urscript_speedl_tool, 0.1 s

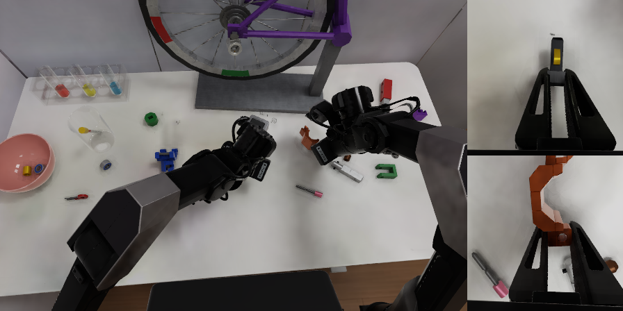R 215 653 321, -21 92 32, 84 0 55, 18. L 45 654 302, 29 77 57, 89 0 -45, 15. Camera 696, 0 91 42, 100 0 0

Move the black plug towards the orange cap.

speedl(in_tool([-0.023, -0.016, 0.049, -0.06, -0.09, 0.12]), a=5) # right
rq_move(255) # right
speedl(in_tool([-0.042, 0.002, 0.038, 0.08, -0.21, -0.03]), a=5) # left
rq_move(255) # left
